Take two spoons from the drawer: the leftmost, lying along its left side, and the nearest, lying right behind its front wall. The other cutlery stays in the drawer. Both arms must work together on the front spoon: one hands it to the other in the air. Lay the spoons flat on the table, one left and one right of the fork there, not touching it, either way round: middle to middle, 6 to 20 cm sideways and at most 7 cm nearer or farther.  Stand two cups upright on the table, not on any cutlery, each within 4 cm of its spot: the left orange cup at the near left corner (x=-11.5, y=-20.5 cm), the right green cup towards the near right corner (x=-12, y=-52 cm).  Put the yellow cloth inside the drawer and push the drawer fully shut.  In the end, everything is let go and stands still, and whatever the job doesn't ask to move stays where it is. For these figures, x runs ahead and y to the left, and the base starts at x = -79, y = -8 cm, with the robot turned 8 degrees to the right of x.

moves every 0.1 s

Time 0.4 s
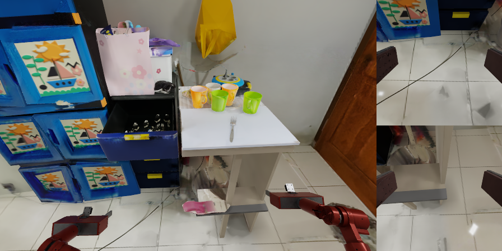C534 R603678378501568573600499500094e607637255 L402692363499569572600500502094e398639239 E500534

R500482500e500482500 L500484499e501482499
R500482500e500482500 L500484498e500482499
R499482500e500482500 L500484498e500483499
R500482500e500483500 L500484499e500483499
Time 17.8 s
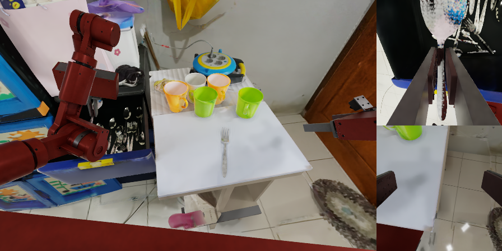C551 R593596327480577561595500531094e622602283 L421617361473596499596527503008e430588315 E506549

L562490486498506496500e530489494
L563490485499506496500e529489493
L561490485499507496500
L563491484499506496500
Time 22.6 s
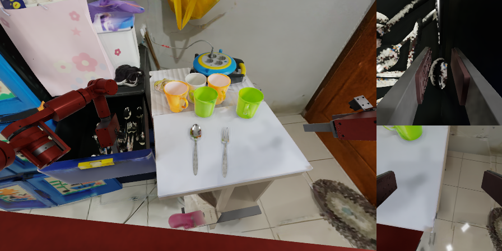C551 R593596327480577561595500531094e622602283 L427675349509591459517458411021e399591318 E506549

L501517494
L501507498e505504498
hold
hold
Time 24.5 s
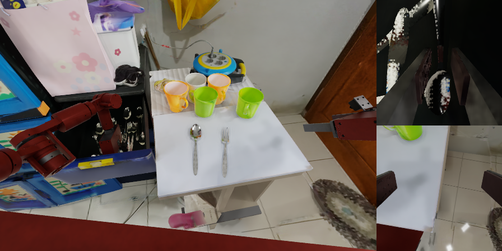C551 R593596327480577561595500531094e622602283 L427685344509590457515456411019e401597316 E506549

L501502498500500500495
L500502498500500500491
L500502499500500500492
L500502499500500500495
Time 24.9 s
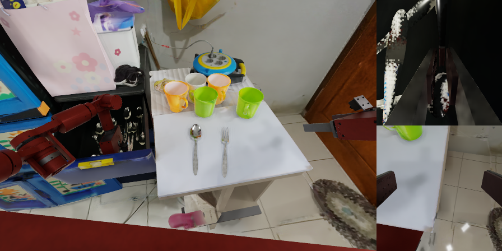C551 R593596327480577561595500531094e622602283 L427686343509590457515456411009e400597315 E506549

L501501499500500500495
L500501499500500500495
L500500500500500500495
L500500500500500500495
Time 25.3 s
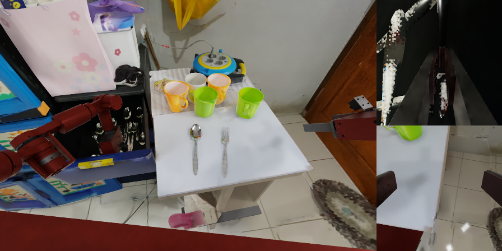C551 R593596327480577561595500531094e622602283 L427686343509590457515456411007e400597315 E506549

L500500500500500500505
R496500500501498499495 L498499500
R491499500501496498495 L496498500
R483499499502492496491 L488496500
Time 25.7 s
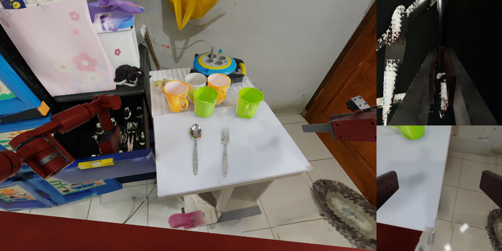C551 R591596327480577561594498535088e622602284 L426686343509590458515457411007e399598315 E506549

R476498499503489495491e501495503 L481495499
R473498499503488495491e502494504 L477493499
R473498499504488494491 L477489500
R473497499504488494491 L482478503501500500500
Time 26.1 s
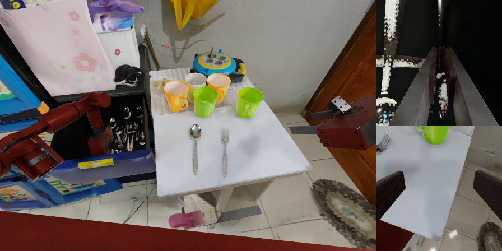C551 R579595327475576561586488550073e620600286 L417682343509590458515457411007e390597314 E506549

R472497499503488495491 L488468506503499500500
R472498500503488495491 L492459509508499501500
R472498499504488494491 L492452510512499502500
R473498499504488494491 L497446506511500500500
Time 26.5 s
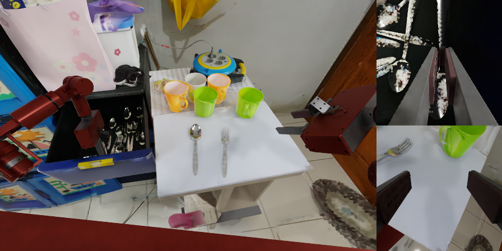C551 R568594327471575560574478564060e614598289 L414663347509595470517469406007e378595311 E506549

R472497499503488494491 L501441503509501499500
R472497499503488495491 L504438502509502498500e490488501
R472498499503488495491 L504438501508502497500e495486504
R473498499503488494491 L508439501508502497500
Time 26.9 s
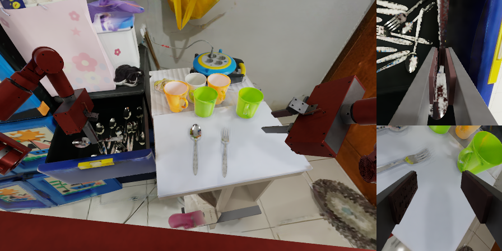C551 R556593327466575557559469575046e609596292 L416636348512598482513480403007e374589312 E506549

R473498499504488494491 L511439501508502498500
R472498499504488495491 L524443500508503498500
R472498499503487495494e475500503 L536449498508504497500
R472497498503488494500e471500502 L548465495506506497500
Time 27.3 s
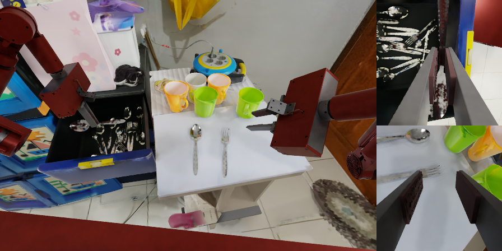C551 R543592326462575554540460583035e601594294 L427614347515599492509491401007e380581317 E506549

R471498498503488495500 L557477494505506498500
R472498499504487494500 L563489493504506499500e551499513
R472498499503488494500e470500499 L564496492503506499500e555503510
R472498498503489495500 L564499491502506499500
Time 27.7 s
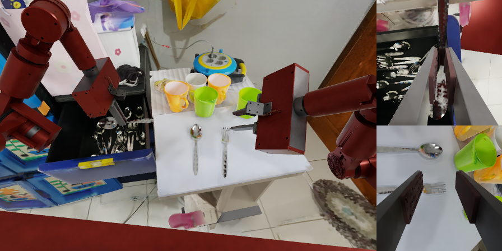C551 R532592326459576551521454586035e590594294 L454610343516599496500496400007e399579322 E506549

R472498498503488495500 L562500492502505499500
R473501501503489495500 L564500492502505499500
R472504502503490496500 L564499492502506499500e553494497
R479510506502494497500 L559499493502505500500e549493495
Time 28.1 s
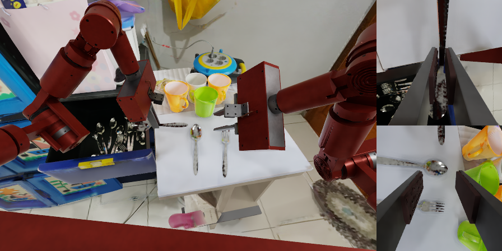C551 R520593327457577547504449586035e582594293 L480610339517599498493499400007e419577322 E506549

R485515509501497499500 L554499493502505499500
R490512507e492512492 L538500495501503499500
R495508504e490509493 L524500496500502500500
R498504501 L510499498
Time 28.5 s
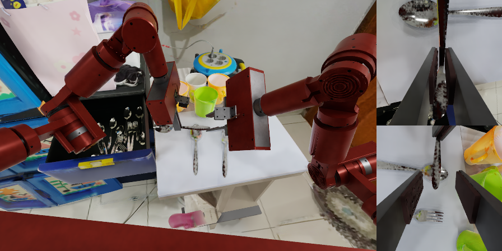C551 R517597330457577547502449586035e580598291 L495610337518598498489500401007e431574320 E506549

hold
hold
hold
R495507503500504498500
R490515506501507497500
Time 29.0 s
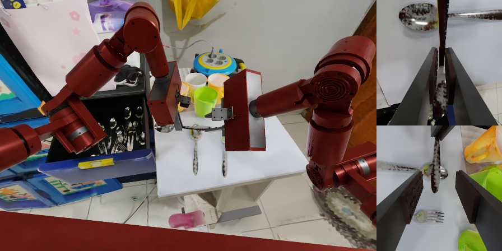C551 R515599331460577549504448585035e579598290 L495610337518598498489500401007e431574320 E506549

R487521509501506498500
R486524513500505499500
R491517510
R495510505e495508493
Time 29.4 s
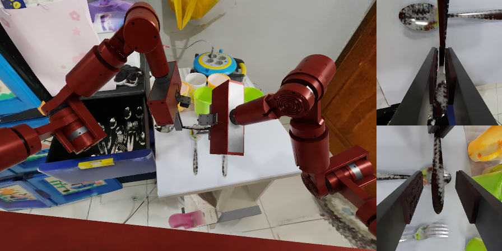C551 R511608335464578551508448585035e577602288 L495610337518598498489500401007e431574320 E506549

R498504502e495505495
hold
hold
hold
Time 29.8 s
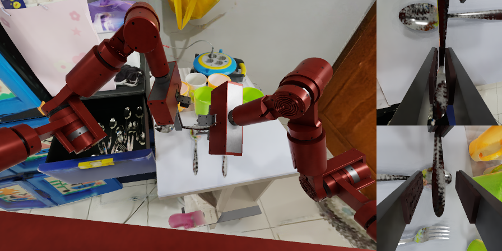C551 R511608336464578551509448585035e576603287 L495610337518598498489500401007e431574320 E506549

R500500500500500500493
R499500500500500500493
R500500500500500500487
R500500500500500500487
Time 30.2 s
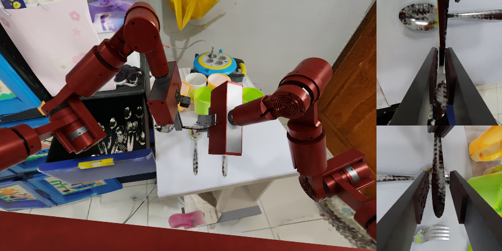C551 R510608336464578551509448585020e576603287 L495610337518598498489500401007e431574320 E506549

R500500500500500500487
R500500500500500500489
R500500501501500500491
R500500500500500500495
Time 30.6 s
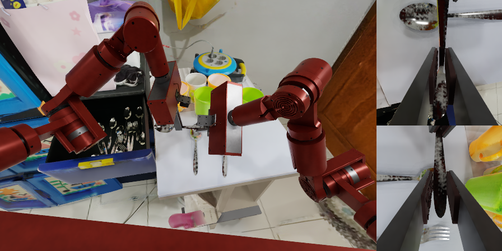C551 R510608336464578551509448585014e576603287 L495610337518598498489500401007e431574320 E506549

R500500500500500500495
R500500500500500500495
L500500500500500500530
L500501500500500500530
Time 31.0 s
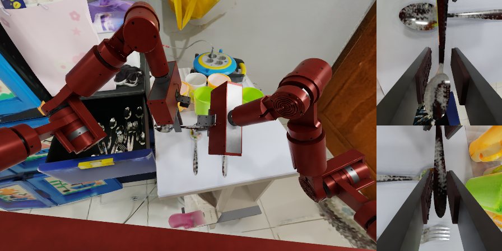C551 R510608336464578551509448585014e576603286 L495610337518598498489500401029e431573320 E506549

L498490501501500500516
L496479501
R504500497500505502490 L492469510500490498500
R508499495499510503490 L488462520499481496500
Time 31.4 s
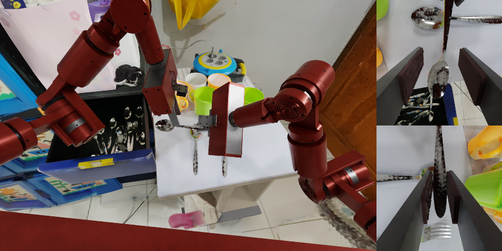C551 R512608335465577553514448584014e575604286 L493600340520598500498500400037e431568321 E506549

R515498489498519506490 L487473527500476495500
R521497484498526509490 L487486531500471494500
R523498481498528509490 L487491532500470493500
R524497481498529510490 L488491532500470493500
